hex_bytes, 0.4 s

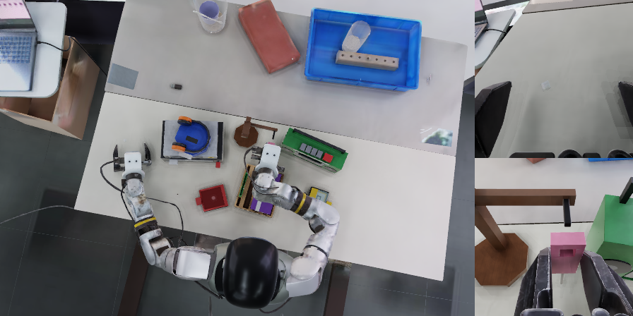R 101 1239 240, 18 56 81, 98 0 -22, 20. L -337 1302 253, -20 36 91, 96 25 11, 81. Camera 1333, 0 99 16, 100 0 0

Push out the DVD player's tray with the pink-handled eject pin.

80E6537228AEB33631E5F800800800800800800000
